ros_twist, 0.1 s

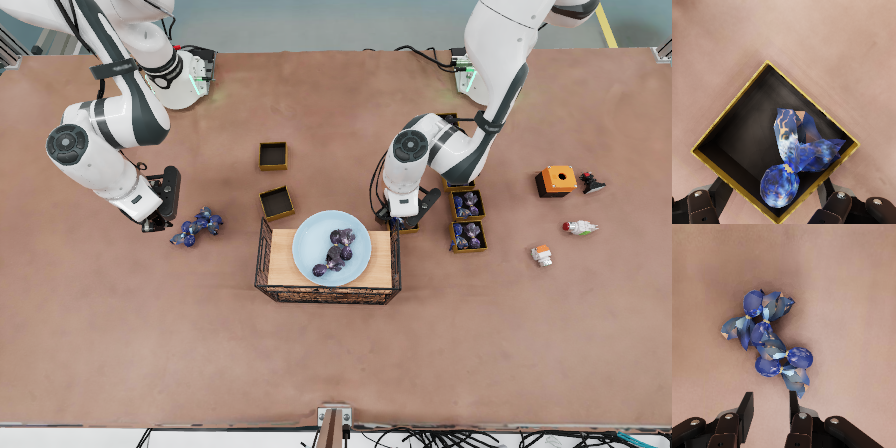R 501 -431 117, 0 0 -100, 100 7 0, 33. L 444 177 11, 0 3 -100, 75 -67 -2, 74. Camera 825 29 934, -35 -2 -94, 0 100 -2

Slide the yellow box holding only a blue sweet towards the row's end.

right_twist: {linear: {x: 0.000, y: 0.000, z: 0.000}, angular: {x: 0.00, y: 0.00, z: 0.00}}
right_gripper: {position: 0.033}
left_twist: {linear: {x: 0.079, y: 0.086, z: -0.010}, angular: {x: 0.01, y: 0.00, z: 0.11}}
left_gripper: {position: 0.073}
